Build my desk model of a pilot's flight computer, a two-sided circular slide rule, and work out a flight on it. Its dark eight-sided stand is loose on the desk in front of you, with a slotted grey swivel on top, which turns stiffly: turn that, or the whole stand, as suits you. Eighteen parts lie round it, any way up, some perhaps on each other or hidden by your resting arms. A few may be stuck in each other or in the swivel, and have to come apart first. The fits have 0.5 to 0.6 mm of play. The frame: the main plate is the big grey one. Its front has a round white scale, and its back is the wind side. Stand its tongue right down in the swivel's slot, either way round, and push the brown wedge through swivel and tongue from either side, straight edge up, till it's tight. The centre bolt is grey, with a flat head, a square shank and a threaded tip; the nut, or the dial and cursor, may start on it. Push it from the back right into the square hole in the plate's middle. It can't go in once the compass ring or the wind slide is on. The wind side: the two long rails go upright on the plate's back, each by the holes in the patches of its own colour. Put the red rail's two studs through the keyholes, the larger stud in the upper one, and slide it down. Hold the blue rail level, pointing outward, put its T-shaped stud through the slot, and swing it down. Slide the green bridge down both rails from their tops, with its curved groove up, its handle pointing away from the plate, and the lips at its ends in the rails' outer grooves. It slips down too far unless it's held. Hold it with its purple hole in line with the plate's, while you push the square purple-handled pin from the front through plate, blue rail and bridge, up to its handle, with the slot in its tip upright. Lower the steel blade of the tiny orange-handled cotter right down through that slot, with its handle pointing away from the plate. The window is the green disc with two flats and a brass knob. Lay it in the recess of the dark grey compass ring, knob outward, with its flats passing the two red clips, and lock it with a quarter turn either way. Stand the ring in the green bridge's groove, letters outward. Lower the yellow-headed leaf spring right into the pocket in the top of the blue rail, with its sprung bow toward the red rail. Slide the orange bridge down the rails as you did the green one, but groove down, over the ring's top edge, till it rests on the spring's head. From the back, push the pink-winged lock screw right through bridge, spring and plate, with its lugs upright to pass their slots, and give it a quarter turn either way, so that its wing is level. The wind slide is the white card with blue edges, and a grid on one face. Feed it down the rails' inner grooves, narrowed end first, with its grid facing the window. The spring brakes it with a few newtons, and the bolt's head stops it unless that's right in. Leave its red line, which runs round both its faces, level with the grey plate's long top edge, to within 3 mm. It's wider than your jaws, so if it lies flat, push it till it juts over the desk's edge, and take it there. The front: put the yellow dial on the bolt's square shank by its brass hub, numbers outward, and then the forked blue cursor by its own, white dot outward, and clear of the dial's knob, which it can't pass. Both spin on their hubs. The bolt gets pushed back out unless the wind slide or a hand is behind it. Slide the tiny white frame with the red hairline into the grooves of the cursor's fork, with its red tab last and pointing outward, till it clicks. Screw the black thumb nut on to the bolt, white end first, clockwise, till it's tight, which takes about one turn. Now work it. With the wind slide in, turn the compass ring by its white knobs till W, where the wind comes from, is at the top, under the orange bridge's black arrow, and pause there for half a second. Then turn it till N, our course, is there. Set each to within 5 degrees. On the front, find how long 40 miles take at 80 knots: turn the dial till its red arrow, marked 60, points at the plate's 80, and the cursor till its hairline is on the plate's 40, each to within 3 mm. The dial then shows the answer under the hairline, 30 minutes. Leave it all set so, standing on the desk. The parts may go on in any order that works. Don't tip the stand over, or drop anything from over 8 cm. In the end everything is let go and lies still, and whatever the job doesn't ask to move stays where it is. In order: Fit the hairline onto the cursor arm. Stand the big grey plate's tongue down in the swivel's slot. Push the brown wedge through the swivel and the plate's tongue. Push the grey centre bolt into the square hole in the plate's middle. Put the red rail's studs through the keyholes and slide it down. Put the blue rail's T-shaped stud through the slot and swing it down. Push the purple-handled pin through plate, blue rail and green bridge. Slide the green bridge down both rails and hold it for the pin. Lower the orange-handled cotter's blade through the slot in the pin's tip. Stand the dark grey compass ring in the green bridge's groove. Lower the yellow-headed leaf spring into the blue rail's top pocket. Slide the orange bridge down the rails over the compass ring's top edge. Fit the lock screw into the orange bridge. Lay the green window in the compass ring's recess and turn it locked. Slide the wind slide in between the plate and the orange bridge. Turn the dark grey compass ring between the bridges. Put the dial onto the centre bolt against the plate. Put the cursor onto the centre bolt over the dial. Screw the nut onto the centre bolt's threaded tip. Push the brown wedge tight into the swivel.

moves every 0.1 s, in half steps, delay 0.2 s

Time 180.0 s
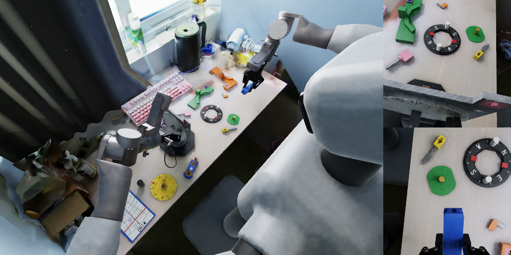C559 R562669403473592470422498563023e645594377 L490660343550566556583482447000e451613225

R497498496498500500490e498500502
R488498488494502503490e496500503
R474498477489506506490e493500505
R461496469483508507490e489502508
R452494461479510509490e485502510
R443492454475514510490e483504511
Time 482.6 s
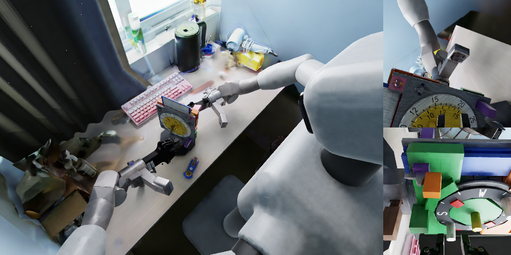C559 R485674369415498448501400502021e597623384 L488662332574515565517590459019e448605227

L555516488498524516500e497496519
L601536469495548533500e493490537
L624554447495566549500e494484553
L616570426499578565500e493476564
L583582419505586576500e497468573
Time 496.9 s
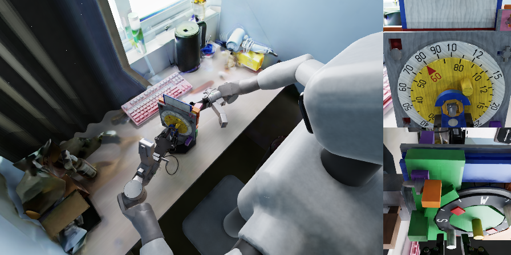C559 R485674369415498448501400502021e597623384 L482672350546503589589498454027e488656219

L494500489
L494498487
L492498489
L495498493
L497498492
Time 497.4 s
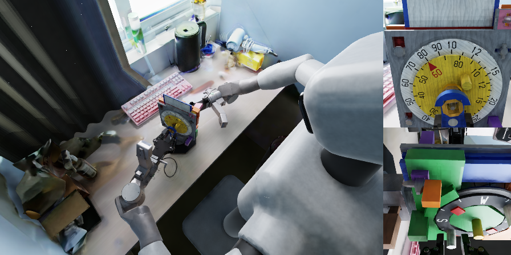C559 R485674369415498448501400502021e597623384 L480672348546503589589498454027e488655217

L497498494
L499498496
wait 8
L500500502
L503500506502502498490
L503502510
L506502511
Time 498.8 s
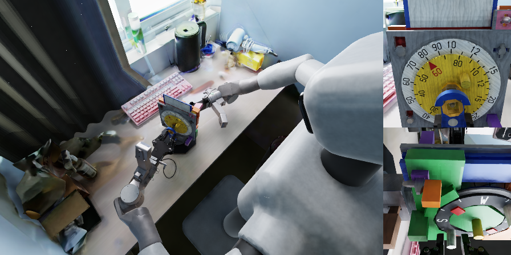C559 R485674369415498448501400502021e597623384 L480671347547502588588498453027e487655216

L506500511
L505502509
L503502508
L503502508
L503502510
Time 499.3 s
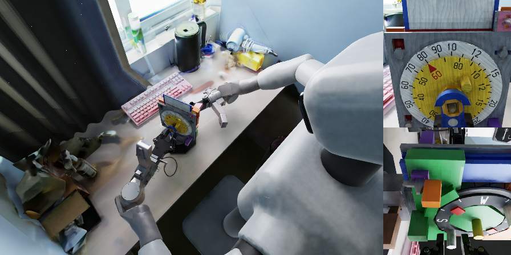C559 R485674369415498448501400502021e597623384 L481671349547501588588497453027e487655218

L505502509
L505502509
L503502510
L501502508
L501502506502500502490
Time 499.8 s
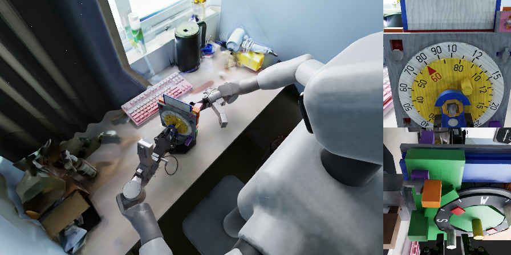C559 R485674369415498448501400502021e597623384 L482671350547501588588497453027e488656219

L501500504
L503500504500500498490
L504500501495500493490
L504500501498500498490
L502500500505500507490
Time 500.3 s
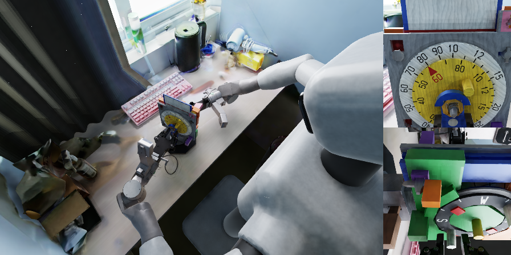C559 R485674369415498448501400502021e597623384 L482671351547501588588497453027e488656220

L502502500503500504490
L502504502
L502504502497500494490
L502504502497500494490
L500504502500500502490
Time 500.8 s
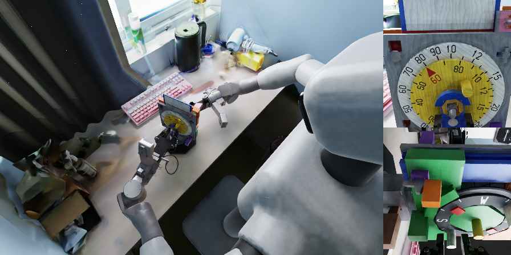C559 R485674369415498448501400502021e597623384 L482671351547501588588498453027e488656220

L500504502503500508490
L500502502500500500490
L501500504495500493490
hold
L500498502502500502490
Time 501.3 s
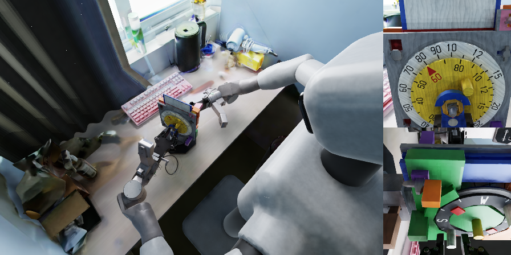C559 R485674369415498448501400502021e597623384 L482672351547501588588496453027e488656220

hold
L502502502
L505502503
L505500505
L505500509
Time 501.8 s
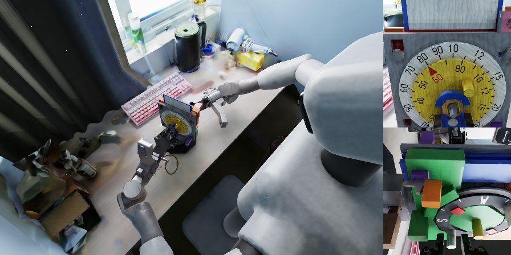C559 R485674369415498448501400502021e597623384 L482671351547501588588497453027e488656220

L508502513
L508502511
L505500509
L503500506
L503500504
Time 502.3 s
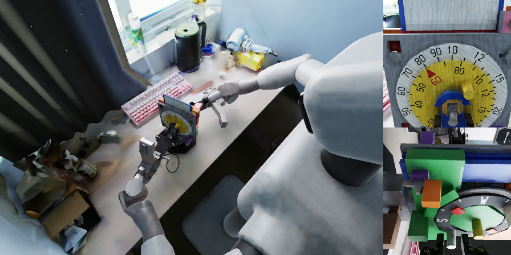C559 R485674369415498448501400502021e597623384 L483671352547500588588497453027e488657221

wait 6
L500500502501502504490
L500500502503502508490
L498500502509500517490
L496500503514500524490
L494500503516502526490
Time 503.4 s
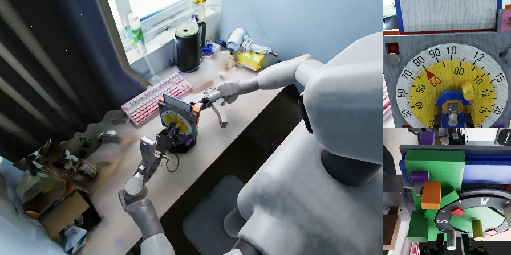C559 R485674369415498448501400502021e597623384 L483672353547501588588503453027e488657222

L494500503516502528490
L494500503515500530490
L494500503514500528490
L494498503516502528490
L494498503517502530490
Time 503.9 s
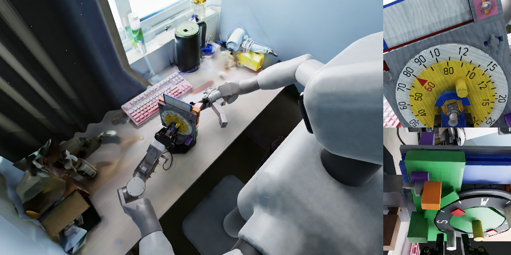C559 R485674369415498448501400502021e597623384 L482671354548501588583532455027e487656223

L494498503514500528490
L494498503514500524490
L496498501511500517490
L496500501506500511490
hold
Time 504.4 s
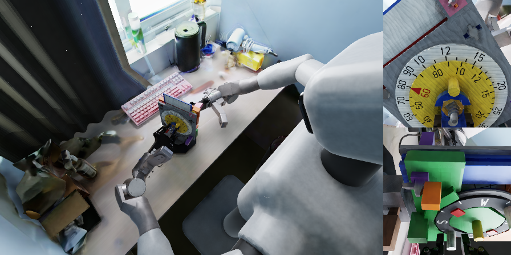C559 R485674369415498448501400502021e597623384 L481671354548501588572557460027e486656225

hold
hold
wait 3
L500500500500500500514
L500500500500500500508
L500500500500500500506
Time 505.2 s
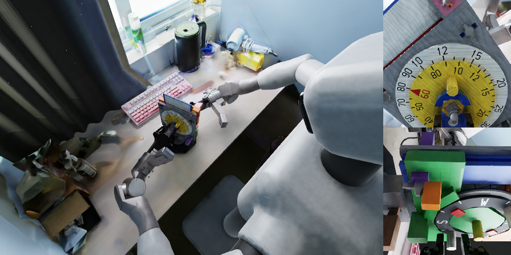C559 R485674369415498448501400502021e597623384 L480671354548502588569560461027e486657226

hold
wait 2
R504500501 L495500493
R507500505 L492500487
R507500503 L494500487
R508502503 L497500490
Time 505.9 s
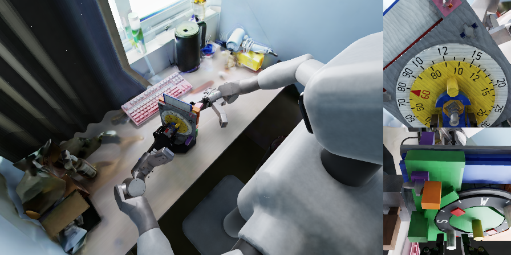C559 R486674370415498448501400502021e597623384 L480671354548501588569560461035e486656226

R511502506 L497500490
R511500506 L497500490
R511502506 L497500492
R511500506 L497500492
R507500503 L499500494
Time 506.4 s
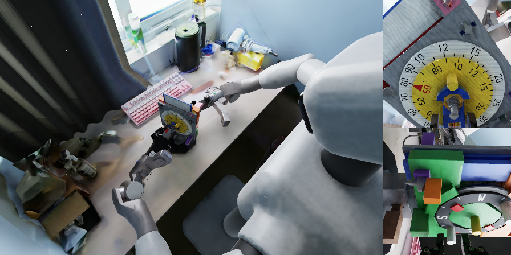C559 R488674371415498448501400502021e598623385 L479670352548502588569560461035e485656224

R507500503 L499502496
R507500503
R508500503
R507500505
R507500505
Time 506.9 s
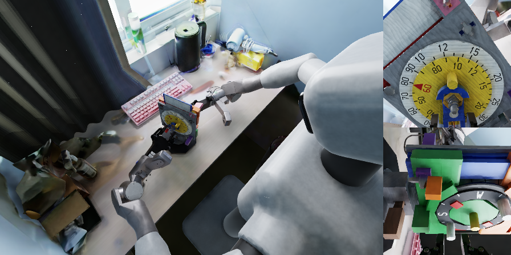C559 R490675372415498448501400502021e599622385 L478670351548501588569561461035e485656224

R507500505
R509500507
R507500505e510508497
R507500505e510508497
R507502505
